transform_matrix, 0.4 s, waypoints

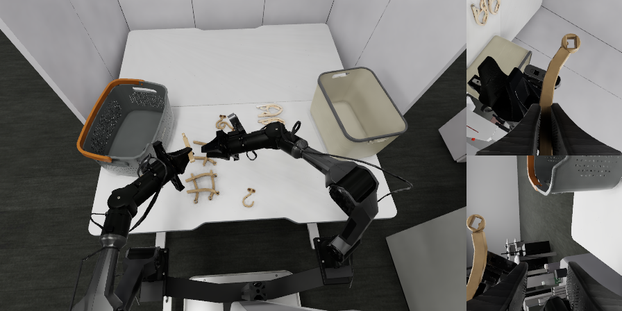R 291 101 282, 0 95 -31, 0 -31 -95, 33. L 254 153 345, 71 -68 -18, 44 23 87, 9. Camera -117 46 993, 48 -3 -88, -6 -100 0
right matrix: 1.000 -0.003 -0.002 0.291 0.001 -0.314 0.949 0.101 -0.003 -0.949 -0.314 0.282; gripper: 0.033
left matrix: 0.544 0.440 0.714 0.254 0.699 0.233 -0.676 0.153 -0.464 0.867 -0.181 0.345; gripper: 0.009

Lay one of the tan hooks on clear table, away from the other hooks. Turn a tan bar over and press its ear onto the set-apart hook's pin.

right matrix: 0.996 -0.084 0.034 0.297 -0.052 -0.218 0.975 0.105 -0.074 -0.972 -0.221 0.321
left matrix: 0.545 0.440 0.714 0.254 0.698 0.234 -0.677 0.153 -0.465 0.867 -0.180 0.345; gripper: 0.000
